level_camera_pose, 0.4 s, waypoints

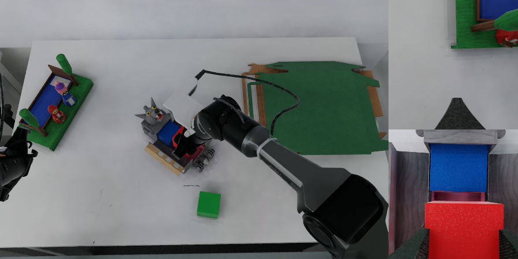R -25 759 329, -30 93 22, 61 1 79, 47. L -363 690 251, -10 88 46, 33 -41 85, 0. Camera 850, -1 91 42, 100 1 0
R494690332470593522561501579047 L409673313490588546533459585000

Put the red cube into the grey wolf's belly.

R493695332471593522561500579003 L409672313491588546534459585000
